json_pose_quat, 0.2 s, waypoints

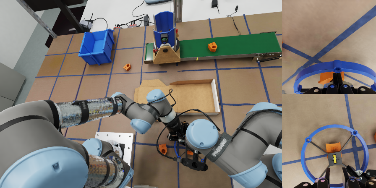R 69 -70 127, 1 0 -100, 16 99 1, 22. L 104 -34 49, -43 -39 -81, 68 -73 -1, 3. Camera -2 2 859, 40 24 -89, 9 -97 -22
{"right": {"position": [0.069, -0.070, 0.127], "rotation": [0.003, 0.080, 0.997, 0.002], "gripper": 0.022}, "left": {"position": [0.104, -0.034, 0.049], "rotation": [0.106, 0.886, 0.350, -0.286], "gripper": 0.003}}

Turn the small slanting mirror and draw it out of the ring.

{"right": {"position": [0.068, -0.070, 0.129], "rotation": [0.003, 0.079, 0.997, 0.002]}, "left": {"position": [0.105, -0.035, 0.059], "rotation": [0.108, 0.886, 0.350, -0.285], "gripper": 0.000}}
